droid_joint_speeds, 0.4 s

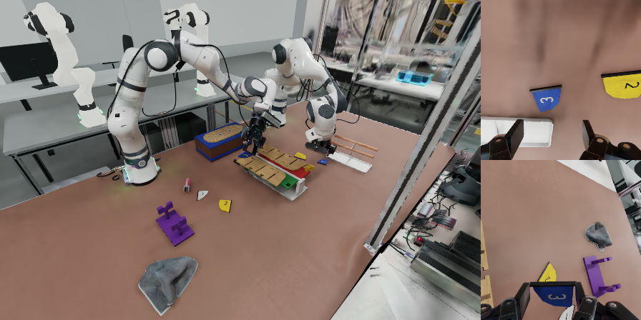R joints 64 24 -7 -99 -38 94 74, 425 -150 233, 34 -66 -67, -17 -75 64, 54. L joints -49 36 21 -99 7 113 45, 528 318 88, -14 45 -88, -97 -22 5, 67. Camera 1050 -716 775, -63 52 -58, 64 77 0

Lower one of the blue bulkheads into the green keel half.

[0.21, -0.38, 0.05, -0.82, -1.14, 0.85, 1.43, 0.49, 0.05, 0.23, -0.01, 0.09, -0.07, 0.08, -0.09, 0.22]
